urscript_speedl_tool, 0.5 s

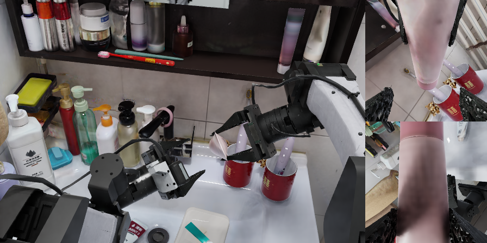R 92 435 521, -82 56 13, 37 69 -62, 51. L 34 479 532, 86 -16 49, 45 69 -57, 70. Camera 717, 2 59 81, 100 -3 0

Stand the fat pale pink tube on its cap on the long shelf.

speedl(in_tool([-0.002, 0.001, 0.000, -0.01, 0.00, 0.01]), a=5) # right
rq_move(133) # right
speedl(in_tool([0.000, -0.001, 0.005, 0.00, 0.00, 0.00]), a=5) # left
rq_move(67) # left
